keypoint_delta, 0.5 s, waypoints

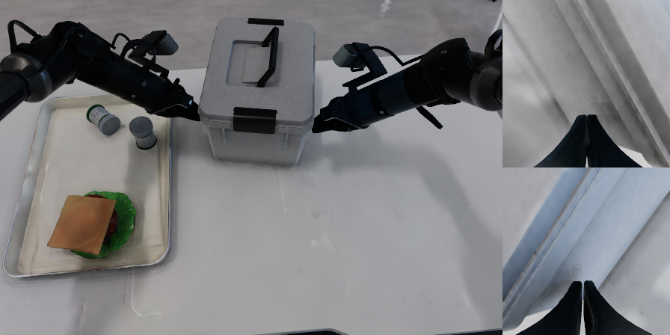R 115 519 414, -65 74 19, 72 50 49, 0. L -96 513 434, 67 73 14, 66 -50 -56, 0. Camera 609, 0 85 53, 100 0 0

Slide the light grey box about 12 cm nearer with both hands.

R469496497491490492489492493 L531497493510492490512494490
